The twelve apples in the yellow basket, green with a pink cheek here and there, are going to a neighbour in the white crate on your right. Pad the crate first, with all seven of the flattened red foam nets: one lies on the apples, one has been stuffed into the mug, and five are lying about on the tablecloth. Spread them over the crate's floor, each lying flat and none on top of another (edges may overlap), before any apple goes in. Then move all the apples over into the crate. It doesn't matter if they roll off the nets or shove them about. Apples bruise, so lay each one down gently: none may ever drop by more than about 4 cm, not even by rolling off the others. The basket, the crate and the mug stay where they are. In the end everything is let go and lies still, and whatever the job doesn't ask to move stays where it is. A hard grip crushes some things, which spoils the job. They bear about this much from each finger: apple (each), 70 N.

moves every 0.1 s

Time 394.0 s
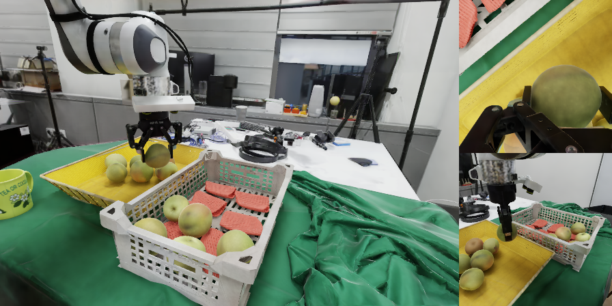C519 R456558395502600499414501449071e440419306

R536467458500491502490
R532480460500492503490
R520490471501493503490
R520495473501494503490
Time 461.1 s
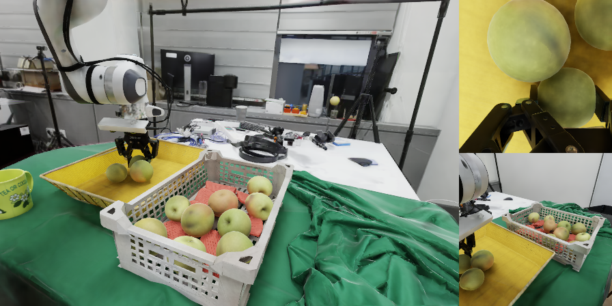C519 R428580428500600500400500508059e429445332

R500486499
R500473500
R501452499500507500490
R503434497499514500490
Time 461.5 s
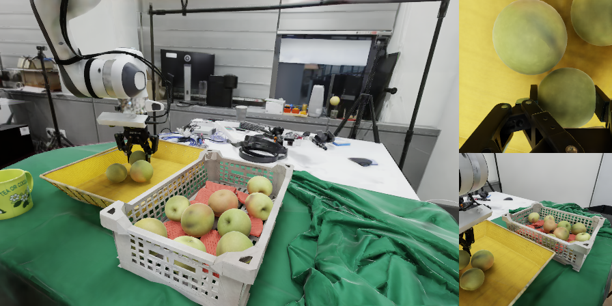C519 R429574428500600501401500511059e429441330

R508428489498522500490
R512428483498526501490
R519439474499528502490
R524450467499528502490
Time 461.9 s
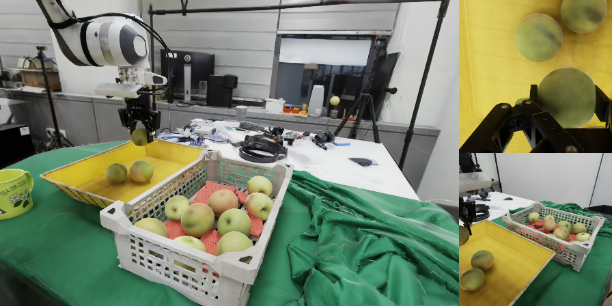C519 R435554425502600501406502534059e428429321

R528465463499526502490
R529476462498524503490
R527482463499522503490
R527487465499520503490
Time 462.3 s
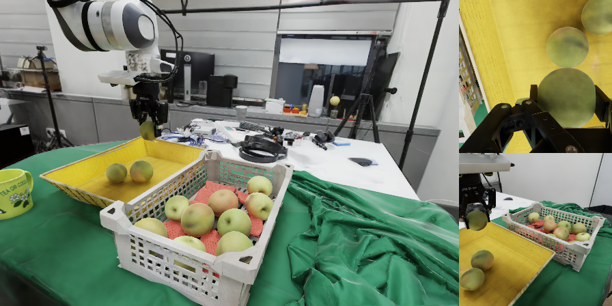C519 R446547414503600500416503555059e429421312

R528490467500518503490
R528492469501517503490
R520494479502513503490
R521495480502513503490
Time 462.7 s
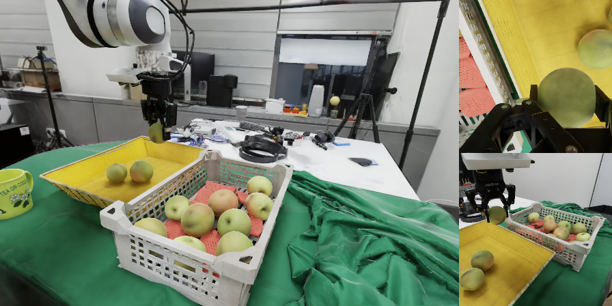C519 R456546404502600498426503567059e431417307

R522495480502514503490
R527495477502516503490
R522495483503513502490
R523495483503513502490
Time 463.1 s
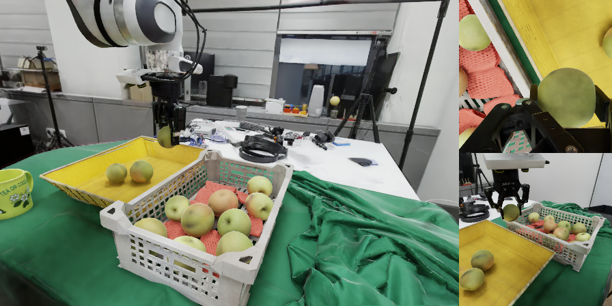C519 R464546395502600497435503576059e433415302

R524496482503514502490
R527497479503515502490
R522497485503512502490
R523501484503514502490
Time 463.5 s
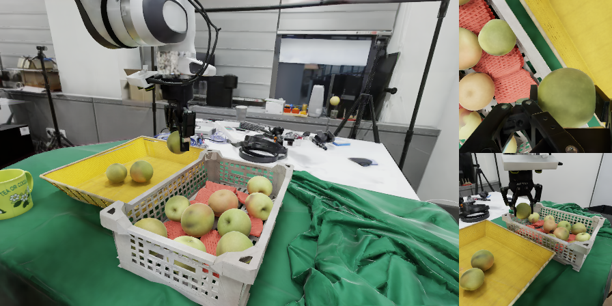C519 R473547387501600497445503584059e434413299

R524504484503516502490
R527507482503518501490
R528515483503520501490
R527521485503522501490
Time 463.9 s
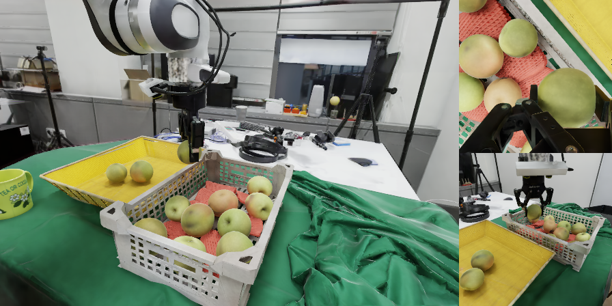C519 R481550379501600498461502592059e436413298

R521520491503519501490
R516529497502519501490
R513536503502519501490
R510536507502517501490
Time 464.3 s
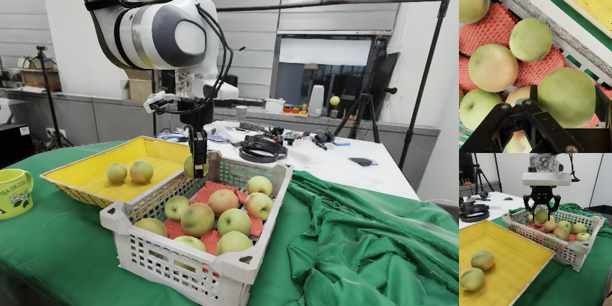C519 R485558373500600498478501598059e438414300

R509536508501514500490
R508532509501511500490
R507526510502508500490
R506521510502505500490
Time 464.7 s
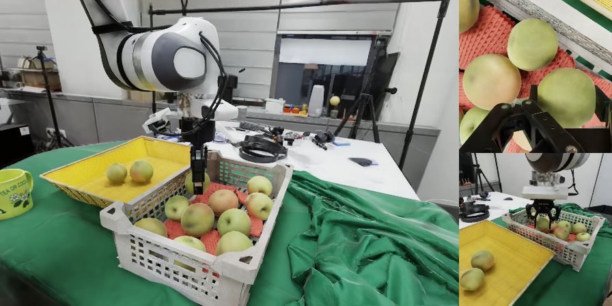C519 R486567371500600498488502599059e440418305

R506517510502503501490
R505514509502503501490
R504513509502502501490
R504512509
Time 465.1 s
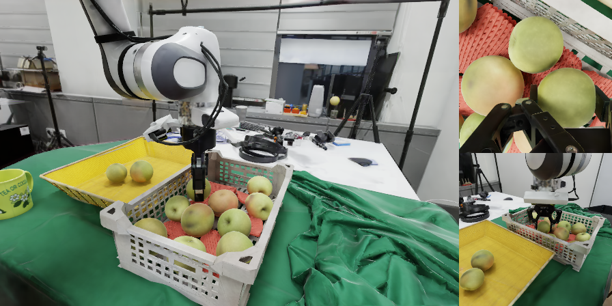C519 R487570370501600498489502599059e441419307

R503512511
R502513512
R502512513
R502510513
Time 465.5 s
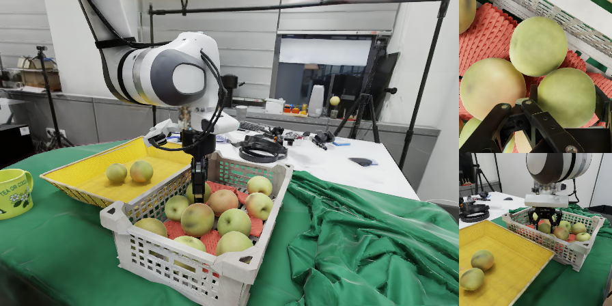C519 R487572370501600498490503599059e441420309

R502507514
R502505514
R502505514
R503504513
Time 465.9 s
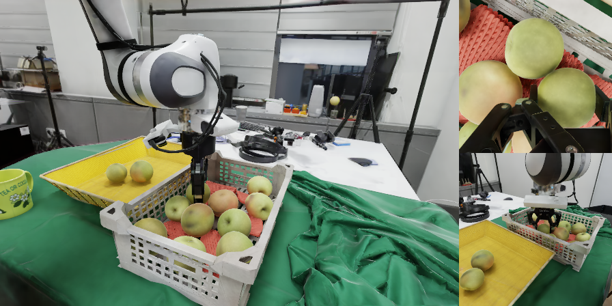C519 R486573371500600499491501600059e442421309

R504504510
R504503506
R502501503
hold
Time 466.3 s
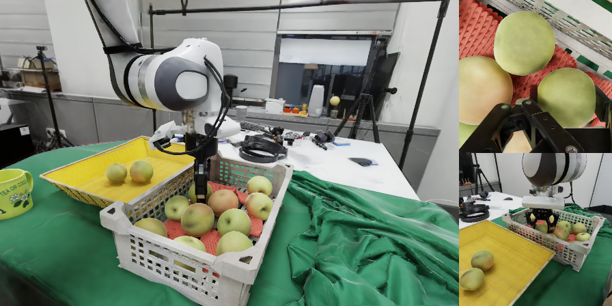C519 R488574373500600500490500600059e443423311

hold
R499498499
R499498499
R499498498
R499498498
R499498498
R499498498
R499498498
R499498498
R499498498500500500514
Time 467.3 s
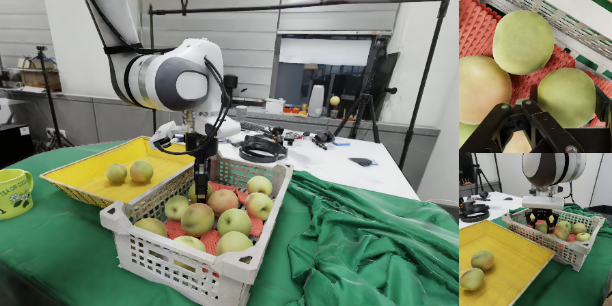C519 R488574373500600500490500600059e443423311

R499498498500500500511
R499498498500500500511
R499499498500500500507
R498500498
